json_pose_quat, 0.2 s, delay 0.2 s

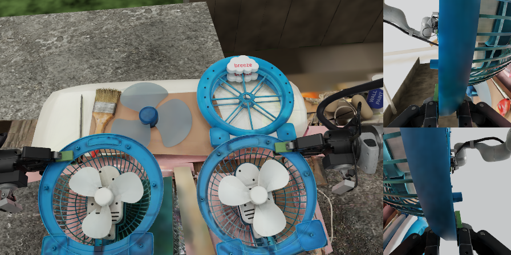R 469 -211 177, 6 100 -7, -18 8 98, 19. L 507 296 157, 4 -100 -3, 8 3 -100, 19. Camera 126 37 892, 51 -5 -86, -10 -99 0
{"right": {"position": [0.469, -0.211, 0.177], "rotation": [0.085, -0.046, 0.728, 0.678], "gripper": 0.019}, "left": {"position": [0.507, 0.296, 0.157], "rotation": [0.042, 0.017, 0.717, -0.696], "gripper": 0.019}}

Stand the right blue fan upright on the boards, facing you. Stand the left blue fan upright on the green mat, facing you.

{"right": {"position": [0.512, -0.217, 0.234], "rotation": [0.125, -0.024, 0.697, 0.706], "gripper": 0.000}, "left": {"position": [0.529, 0.272, 0.240], "rotation": [0.083, 0.051, 0.693, -0.714], "gripper": 0.000}}
